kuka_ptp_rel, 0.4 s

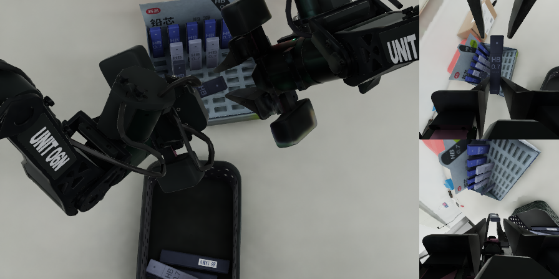R joints 21 118 56 5 -31 84, 354 -50 183, 21 66 -72, -71 -41 -58, 32. L joints -44 132 43 50 -11 37, 350 17 138, 69 -40 -60, -72 -41 -56, 17. Camera -13 -13 838, 40 -2 -92, -2 -100 1

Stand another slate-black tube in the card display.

R: PTP_REL {A1 0.25, A2 0.85, A3 0.81, A4 -0.41, A5 0.06, A6 0.34}
R: GRIP(0.0)
L: PTP_REL {A1 0.05, A2 -0.14, A3 -0.03, A4 -0.12, A5 0.04, A6 -0.02}
L: GRIP(32.7)
